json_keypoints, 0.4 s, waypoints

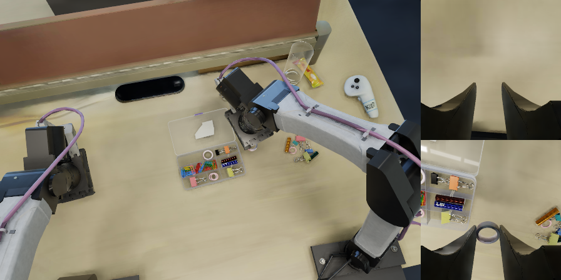R 305 -106 82, 26 5 -96, 34 -94 5, 28. L 240 303 109, 39 5 -92, 11 -99 0, 30. Camera 3 43 868, 38 -6 -92, -16 -99 0
{"right": {"points": [273.6, -111.8, 197.8, 297.1, -83.6, 81.1, 313.4, -128.4, 83.3]}, "left": {"points": [193.6, 298.0, 219.2, 243.0, 278.5, 108.7, 237.7, 328.5, 108.9]}}

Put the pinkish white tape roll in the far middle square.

{"right": {"points": [252.3, -44.7, 178.6, 304.9, -18.0, 72.5, 311.9, -54.3, 73.3]}, "left": {"points": [193.6, 298.0, 219.0, 242.9, 278.6, 108.5, 237.6, 328.4, 108.7]}}
